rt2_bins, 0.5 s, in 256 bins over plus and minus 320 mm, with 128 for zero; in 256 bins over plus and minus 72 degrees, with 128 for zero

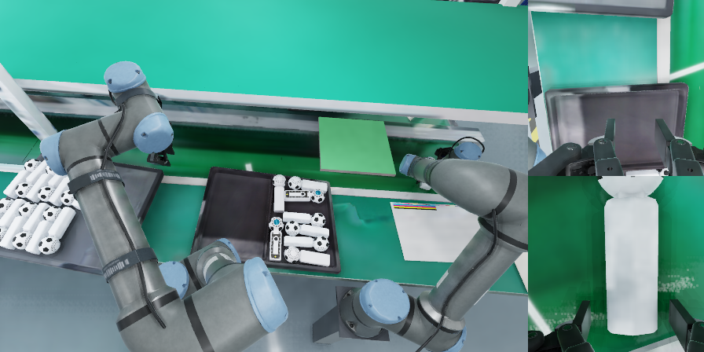R 540 -654 20, 22 -7 -97, -32 -95 -1, 68. L 320 347 378, 10 0 -99, 99 -5 10, 37. Camera -181 36 1039, 57 2 -82, 7 -100 2

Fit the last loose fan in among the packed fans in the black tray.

0 128 128 127 128 128 128 55 128 128 128 128 128 128 149
